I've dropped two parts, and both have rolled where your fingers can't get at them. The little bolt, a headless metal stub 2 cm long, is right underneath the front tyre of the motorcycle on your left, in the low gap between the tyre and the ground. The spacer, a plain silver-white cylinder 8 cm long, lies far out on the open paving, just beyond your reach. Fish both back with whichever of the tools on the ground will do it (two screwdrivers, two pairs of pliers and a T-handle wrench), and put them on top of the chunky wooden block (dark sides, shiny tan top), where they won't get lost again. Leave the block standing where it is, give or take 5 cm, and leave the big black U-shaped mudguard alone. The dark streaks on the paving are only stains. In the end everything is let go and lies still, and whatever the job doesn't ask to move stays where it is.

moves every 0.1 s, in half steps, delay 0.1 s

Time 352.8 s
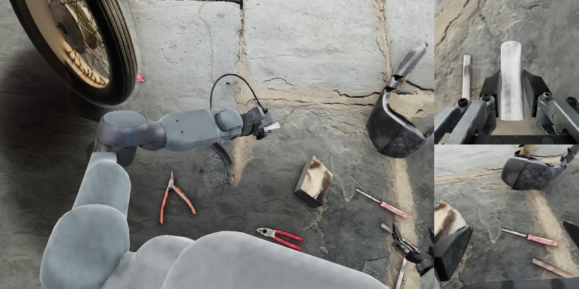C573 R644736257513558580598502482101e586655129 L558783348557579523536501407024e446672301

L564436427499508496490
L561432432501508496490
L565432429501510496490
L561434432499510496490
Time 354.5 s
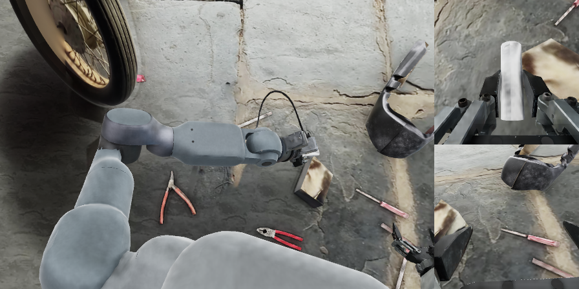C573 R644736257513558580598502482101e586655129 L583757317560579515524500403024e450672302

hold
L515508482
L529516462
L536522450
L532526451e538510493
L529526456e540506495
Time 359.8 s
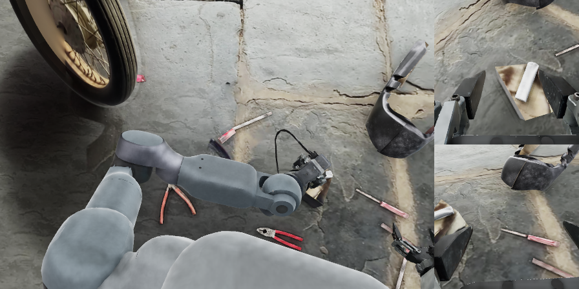C573 R644736257513558580598502482101e586655129 L585743304554574541560500420060e454682292

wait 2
L487512498497498499500e489502498
L443546500490488501500e456508488
L379590499482478504500e412512473
L323622489478468503500e373508457
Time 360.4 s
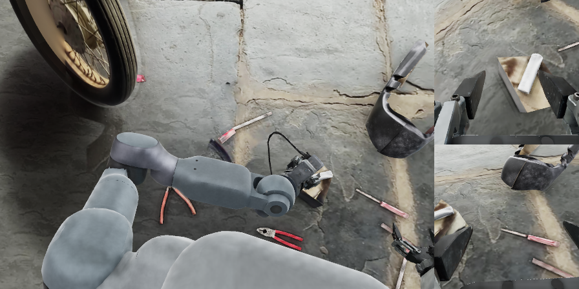C573 R644736257513558580598502482101e586655129 L577748304552576540565496424060e448682290

L274638470475460507500e349496442
L236638447474456511500e337478431
L212618432477456512500e333454426
L202590420480456515500e342430427
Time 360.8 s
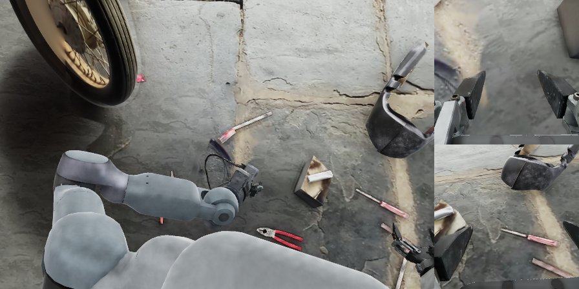C573 R644736257513558580598502482101e586655129 L529775299535584540585489449060e418679279

L209558416484458516500e361412434
L237526417489464517500e386404446
L274504427493470517500e412408458
L335490444496480512500e442426471
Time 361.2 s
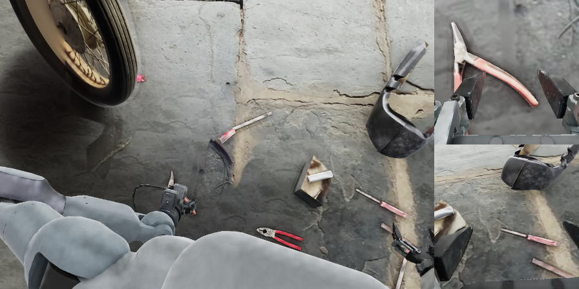C573 R644736257513558580598502482101e586655129 L470785284513591540597496477060e392663267

L404490465498490507500e468452486
L462496488e488480496
L495498498
hold
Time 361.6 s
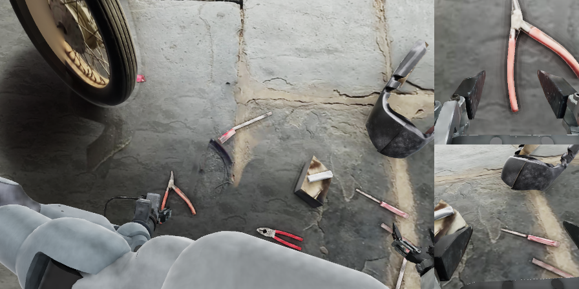C573 R644736257513558580598502482101e586655129 L453784278506592539599501484060e385654263

hold
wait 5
L502526506500500500485
L503552514500500500485
L500562517500500500480
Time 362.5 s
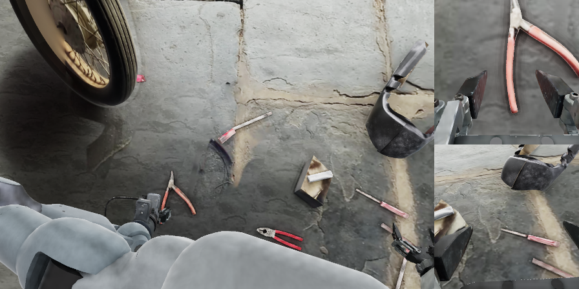C573 R644736257513558580598502482101e586655129 L454787279507592539599500483052e386656263

L496556518501500502488
L496534512501500502493
L498528507
L498532505
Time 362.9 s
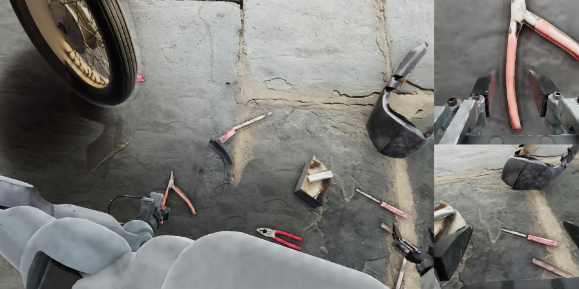C573 R644736257513558580598502482101e586655129 L454796281507592539599500483037e389662263

L499528503
L496514501501500502463
L498504501500500500463
L500502500500500500476
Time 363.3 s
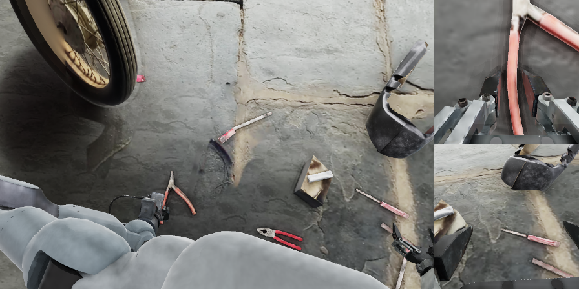C573 R644736257513558580598502482101e586655129 L454800281507592539599500483018e390664263

L498502501500500500489
L498502501500500500489
L498502501500498500489
L498480501
L498458501
L504466501
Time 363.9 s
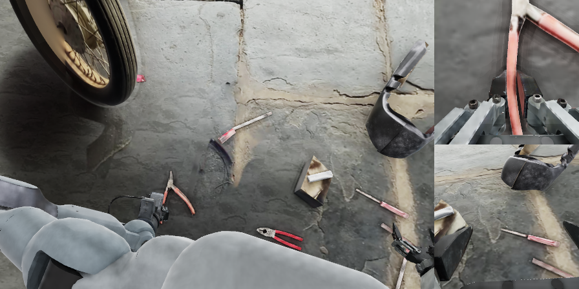C573 R644736257513558580598502482101e586655129 L453798281506592539599500484012e390663263

L511486501
L507496502
L505496502
L505496502
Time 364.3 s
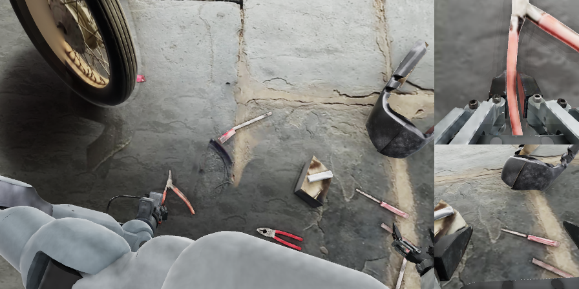C573 R644736257513558580598502482101e586655129 L453795281506592539599500484012e388661263

L505498502
L503498503
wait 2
L485500524500494500490
L468500547500488500490
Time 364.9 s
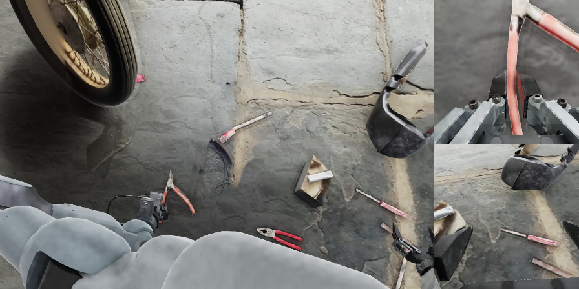C573 R644736257513558580598502482101e586655129 L453795281507592539599499484012e388660263

L456500564501486502490
L458500561501486502490
L461500560503484501490
L459500559503484501490
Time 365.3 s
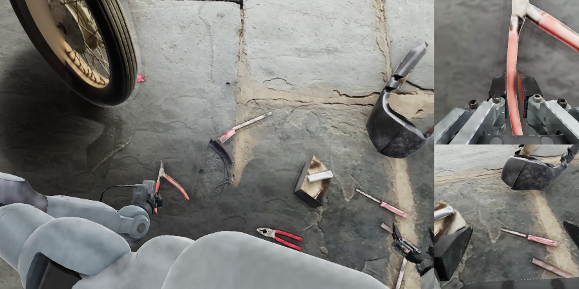C573 R644736257513558580598502482101e586655129 L446795292502592539600500495012e387657265

L457500559500484500490
L456500562501484502490
L456500564503486501490
L459500560502486499490
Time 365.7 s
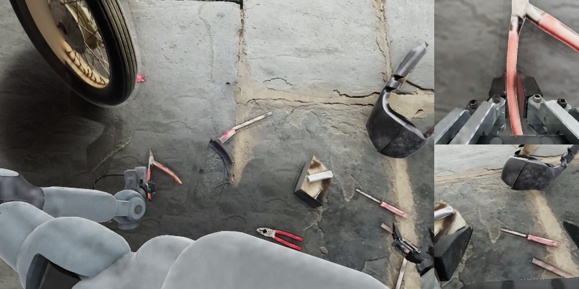C573 R644736257513558580598502482101e586655129 L438795303498592539600500506012e386655266

L453500560501484502490
L456500562501484502490
L458498561503484501490
L456498562503484501490
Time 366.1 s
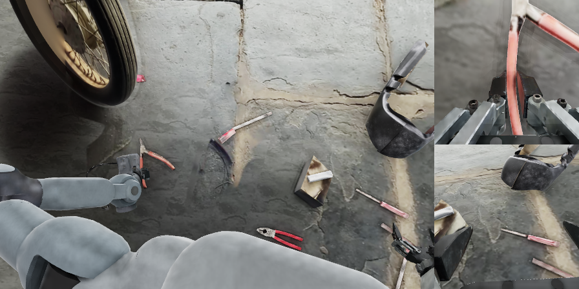C573 R644736257513558580598502482101e586655129 L431795315493592538598500517012e386654267

L455500560500486500490
L456500562501484502490
L452498563503484501490
L458500561502484499490
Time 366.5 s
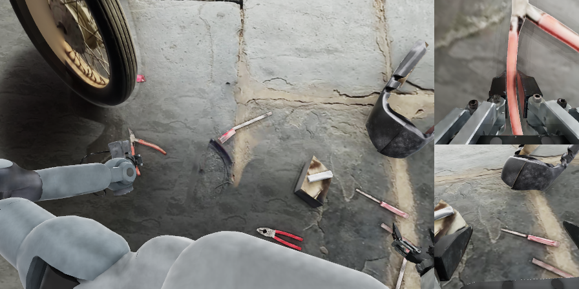C573 R644736257513558580598502482101e586655129 L422795326489592537596500528012e386653269

L457500559501484502490
L459500560501484502490
L459500560502484499490
L455500560503484501490
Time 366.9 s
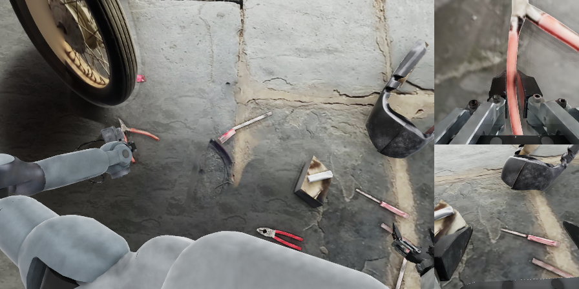C573 R644736257513558580598502482101e586655129 L415795337485592536592500539012e388655271

L455500560501484502490
L459500559500484500490
L459504554503484501490
L463512546503486501490
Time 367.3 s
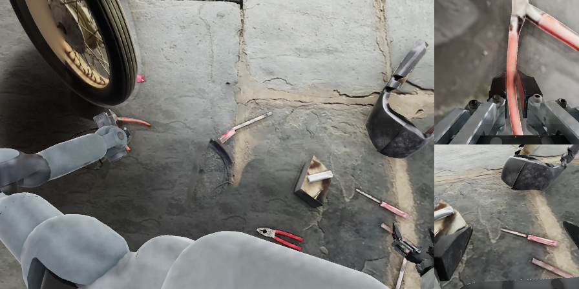C573 R644736257513558580598502482101e586655129 L407795349481592534587500549012e391657273

L481524524500494500490
L489528510
L494520502500498500517
L496508499500498500517
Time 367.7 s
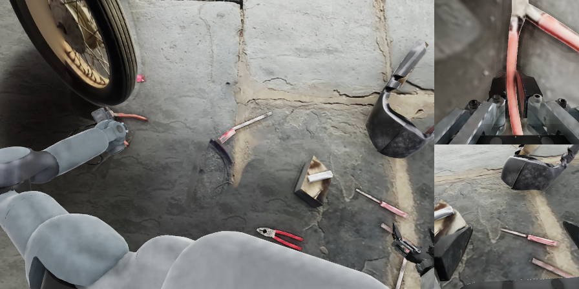C573 R644736257513558580598502482101e586655129 L404799353480592534585500552012e394661275

L494502500500500500514
hold
L496502499
L496502499
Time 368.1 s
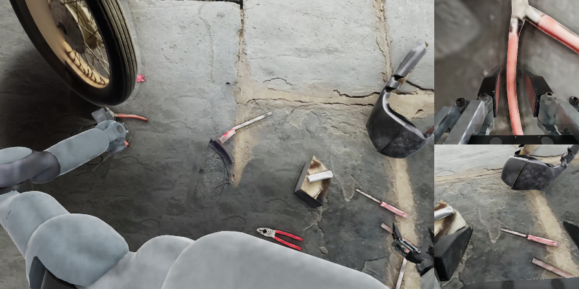C573 R644736257513558580598502482101e586655129 L404800353480592534585500552027e395662275

L497500499
L504500492511496509500
L510500486523494518500
L527510468525496519500
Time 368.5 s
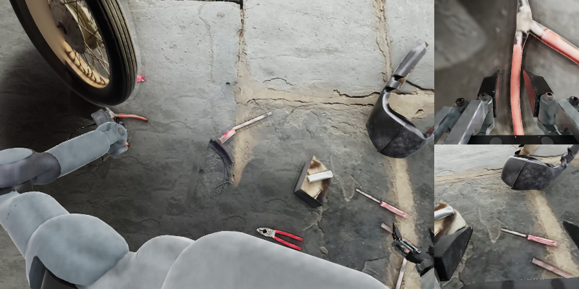C573 R644736257513558580598502482101e586655129 L402798354473588540584500554027e395663274

L527510468525496519500
L519508470525496519500
L516506473525496519500
L511508471525494519500
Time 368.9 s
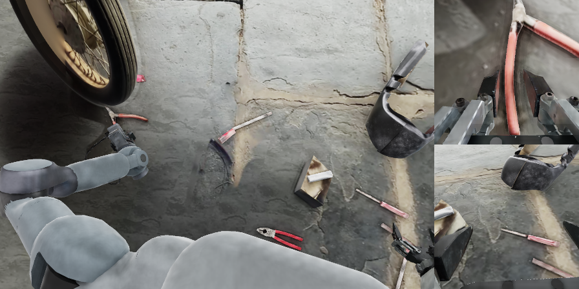C573 R644736257513558580598502482101e586655129 L407798350460573556582500557027e401672271

L508506474526492521500
L508506474524494519500e553562463
L506506479520496516500e548564437
L492508475515492512500
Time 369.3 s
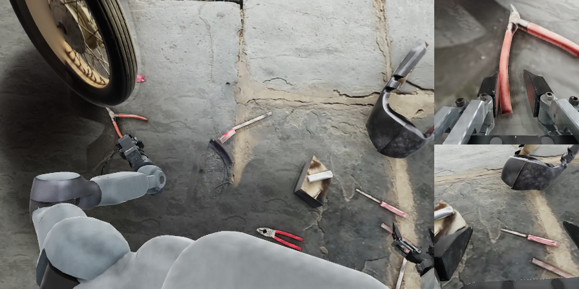C573 R644736257513558580598502482101e586655129 L411798347450554568581500559027e412683265

L490506476515490512500
L494502481517492513500e576564408
L492508471517490513500e598564405
L478512467509488508500
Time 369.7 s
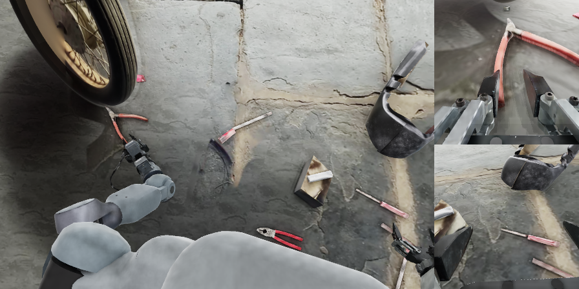C573 R644736257513558580598502482101e586655129 L414797346445539574580499560027e423695251

L473512476499490503500
L482510485
L496502495
L497500497
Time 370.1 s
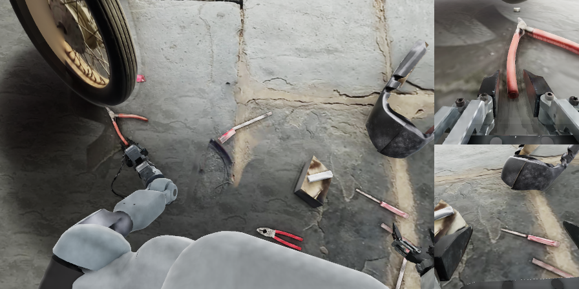C573 R644736257513558580598502482101e586655129 L411799343441537572577499564027e430699245

L497500497
hold
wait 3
L501504502497500497500
L501508504494498494500
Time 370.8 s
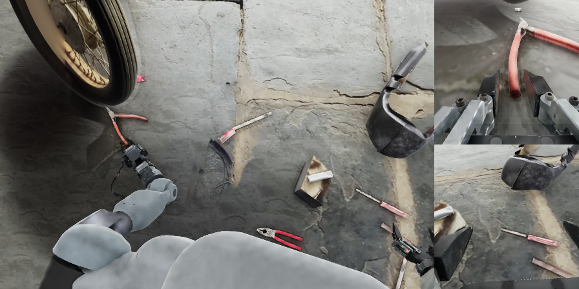C573 R644736257513558580598502482101e586655129 L411799342441538571577500564027e430699245

L502502506497498497473
L506498504502500499473e508504491
L505500502502500499484e508504491
L501504497499500498489
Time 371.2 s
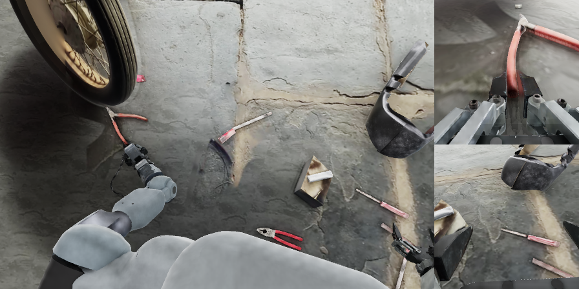C573 R644736257513558580598502482101e586655129 L411799343441540570576499565011e429698245

L499502498500500500489
L499502498500500500489
L500494500
L502486499
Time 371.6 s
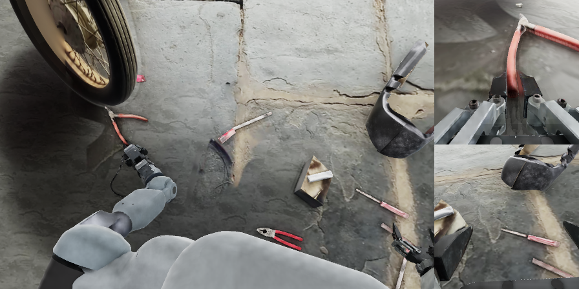C573 R644736257513558580598502482101e586655129 L411800343441540570576499565011e430699244

L495488529497500497490
L491494560496500495490e510502518
L487492579496498495490e520504529
L482496570496494493490
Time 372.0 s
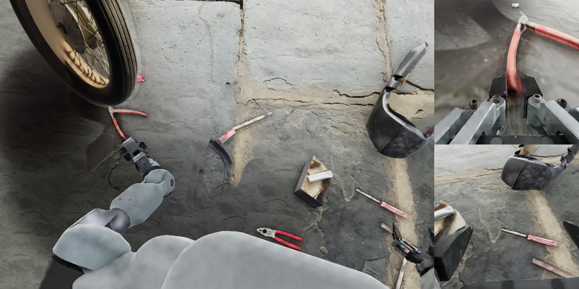C573 R644736257513558580598502482101e586655129 L409799349442544568576500565011e429698246

L477496563496496495490
L472496560497500497490
L464496557
L463496553497498499490
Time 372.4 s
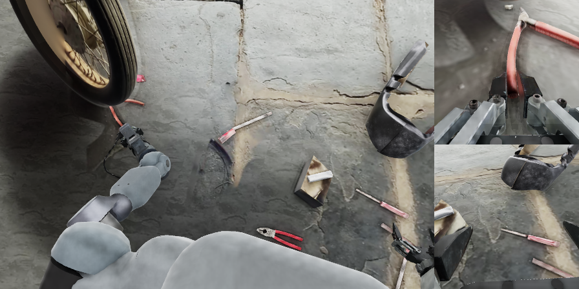C573 R644736257513558580598502482101e586655129 L405799362442548566575500566011e432697254

L468496536497486497490
L472496522496474495490
L479498501495468491490
L478498486495464491490
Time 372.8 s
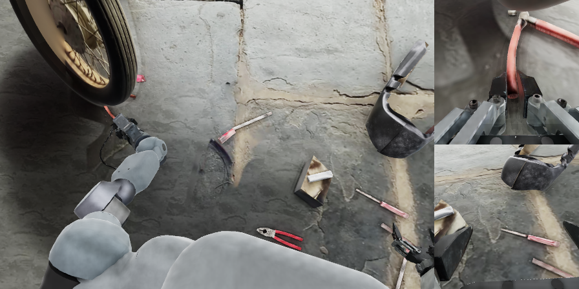C573 R644736257513558580598502482101e586655129 L399799367436552557566500575011e436696263

L471500472492462490490
L475500470494464487490
L473498471496464489490
L474498473496464489490
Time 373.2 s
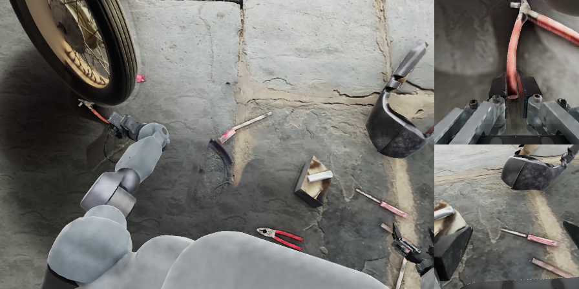C573 R644736257513558580598502482101e586655129 L393799361428559535544500590012e440695269

L479498476496464489490
L480500473496462489490
L483500468498464488490
L484500465499470490490
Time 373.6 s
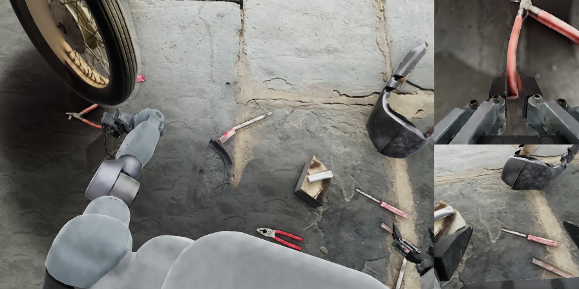C573 R644736257513558580598502482101e586655129 L389799355426566514519500598011e442692276

L481500470500478494490
L486500477501482496490
L491498480499486496490
L494498483499488498490
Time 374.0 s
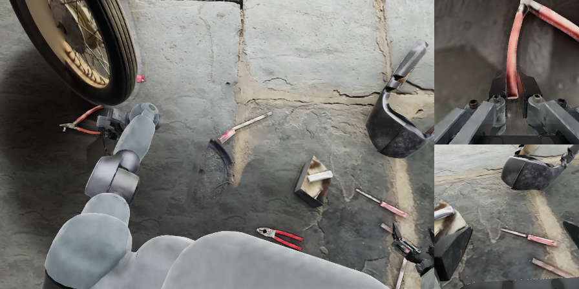C573 R644736257513558580598502482101e586655129 L386799349428570503503500600011e442691278

L494498487501490497490
L495498487501492497490
L494498487501492497490
L494500489501492497490
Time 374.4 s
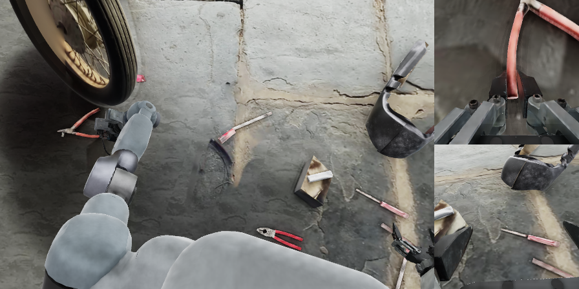C573 R644736257513558580598502482101e586655129 L385799346430571498497500600011e441691278

L496498495
hold
hold
L497498503
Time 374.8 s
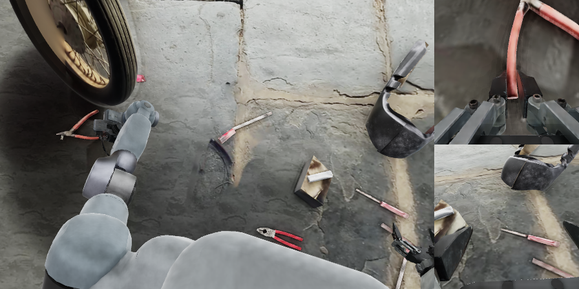C573 R644736257513558580598502482101e586655129 L385799345431572496494500600011e441691277

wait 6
L520502502501508502490
L539502502501518502490
L554508498497522499490
L556508502499524498490
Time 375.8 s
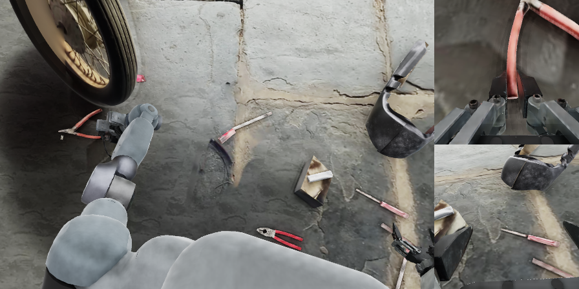C573 R644736257513558580598502482101e586655129 L388799345430571501501500600011e440693273

L535502505500514500525
L518504498499506498525
L508502499499502498520
L503502497500500500506
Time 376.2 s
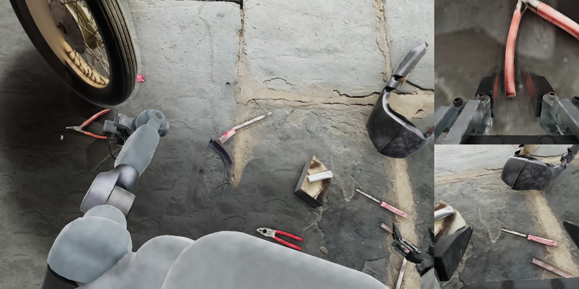C573 R644736257513558580598502482101e586655129 L394799346430571507509499600032e439695268

L502502495
L502504495
L503504497
L490480497497516499500
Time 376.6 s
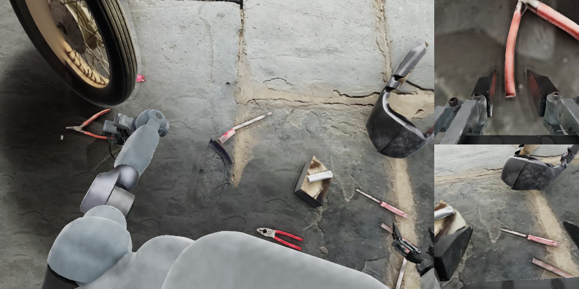C573 R644736257513558580598502482101e586655129 L394799346430571507509499600035e437695266

L480456496497534497500
L463448498499540496500
L469454502499540496500
L465468502499538496500
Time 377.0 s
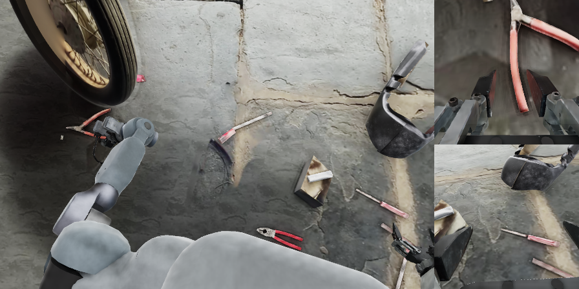C573 R644736257513558580598502482101e586655129 L388792345435573520531502595035e423694253

L457480498499538496500
L449488492499538496500
L446492491499538496500
L446494489497538499500
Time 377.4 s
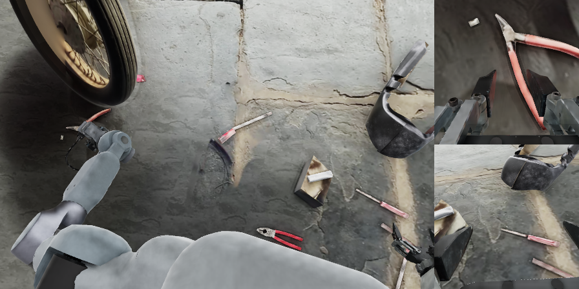C573 R644736257513558580598502482101e586655129 L379789345445576536557502582035e406686242

L443496488497538499500
L445498487497538497500e432432485
L440496487496538499500e439432494
L440498487494538500500
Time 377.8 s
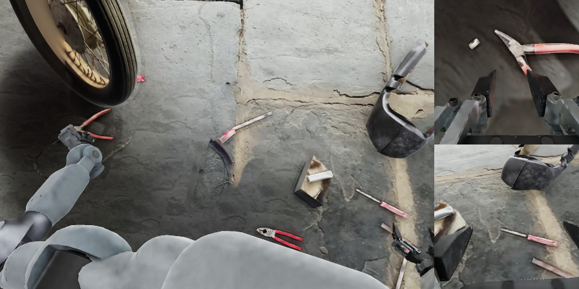C573 R644736257513558580598502482101e586655129 L369788344460577549578500563035e392674236

L441502482496536499500
L440500485496534499500
L445502483496528499500
L454500488496522501500
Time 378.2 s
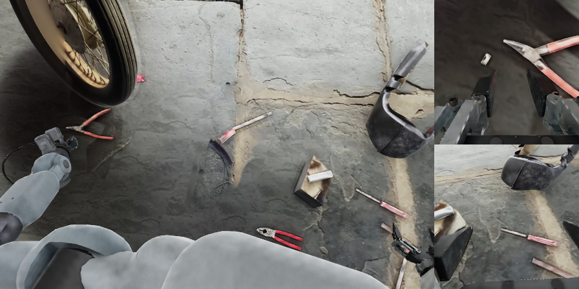C573 R644736257513558580598502482101e586655129 L359788342476579556592500540035e385664237

L471500489496512501500
L478500493498510501500
L482500496500512500500
L475500496498510501500
